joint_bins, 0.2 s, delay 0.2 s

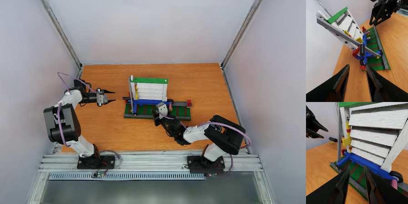R joints 56 88 21 55 24 4, 271 -21 137, 83 52 -20, 53 -85 1, 31. L joints 14 94 60 -43 70 115, 334 222 174, 29 -90 -33, -81 -5 -58, 37. Camera -173 -9 944, 52 0 -85, 0 -100 0

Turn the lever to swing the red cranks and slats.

128 128 128 128 128 128 85 122 121 119 145 123 120 103
